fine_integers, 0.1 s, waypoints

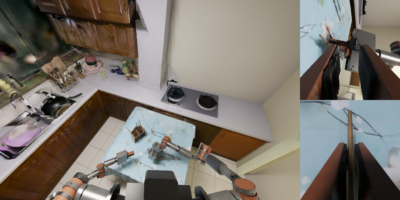R 401 54 61, 12 40 -91, 95 -30 -1, 6. L 360 213 152, 48 -85 -21, 10 -18 98, 17. Camera -71 32 1318, 69 3 -72, 3 -100 0
40058,5413,6063,-22897,-16810,-4935,604,35963,21300,15208,17385,4576,3687,1656

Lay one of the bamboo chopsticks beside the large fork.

37915,12704,5990,-23147,-16593,-4990,0,35981,21296,15142,17350,4597,3605,1618
